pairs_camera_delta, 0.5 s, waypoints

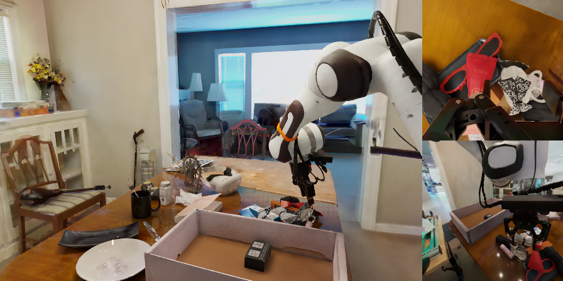R 374 224 1102, 29 92 27, 5 26 -96, 63. Camera 539, -1 -98 -19

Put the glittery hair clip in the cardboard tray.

position x=+1 y=+25 z=+12 rotation rx=-0.4 ry=-0.1 rz=+1.5 grip=-1
